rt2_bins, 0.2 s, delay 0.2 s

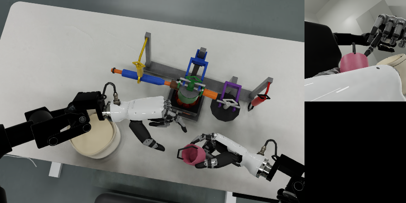R 258 -117 202, -27 91 32, 81 39 -44, 49, tips -42 121 186, -41 185 195, -48 131 147, -67 136 137, -87 143 130. L 287 -59 234, -60 -78 -18, 65 -61 46, 67, tips 16 94 195, 15 187 198, 28 130 154, 49 134 149, 71 139 144. Camera 182 -23 967, 25 4 -97, 16 -99 0

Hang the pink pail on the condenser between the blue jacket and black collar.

0 128 129 128 129 127 128 167 128 128 128 128 128 128 128 128 128 128 128 128 128 128 128 128 128 129 128 128 128 68 128 128 128 128 128 128 128 128 128 128 128 128 128 128 128
